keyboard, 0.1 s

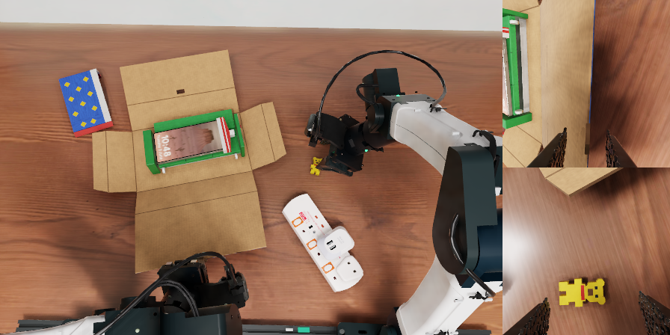R 154 694 325, -47 87 13, 23 -2 97, 61. L -97 644 85, 13 76 64, 15 62 -77, 27. Camera 750, -1 92 39, 100 1 0

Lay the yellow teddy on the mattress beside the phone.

R> f1 s1 x1 L> x1
